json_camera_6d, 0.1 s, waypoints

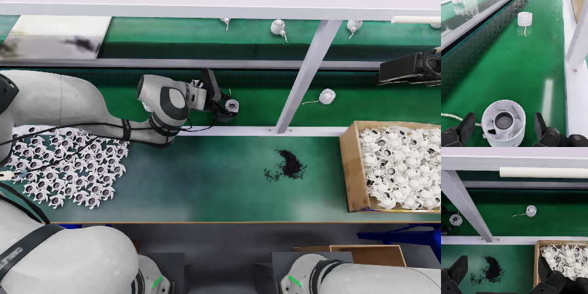R 324 -119 399, -1 -10 99, 100 2 2, 89. L 45 -155 855, 79 5 61, 26 87 -41, 78. Camera 720, 2 -43 -90
{"right": {"position": [0.324, -0.119, 0.399], "rotation": [0.026, -0.994, -0.102, 1.000, 0.025, 0.015], "gripper": 0.089}, "left": {"position": [0.045, -0.155, 0.855], "rotation": [0.552, -0.487, -0.677, 0.264, 0.872, -0.412], "gripper": 0.078}}

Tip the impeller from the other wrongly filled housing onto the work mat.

{"right": {"position": [0.324, -0.119, 0.399], "rotation": [0.026, -0.994, -0.102, 1.000, 0.025, 0.015], "gripper": 0.089}, "left": {"position": [0.046, -0.155, 0.856], "rotation": [0.557, -0.482, -0.676, 0.260, 0.874, -0.410], "gripper": 0.041}}
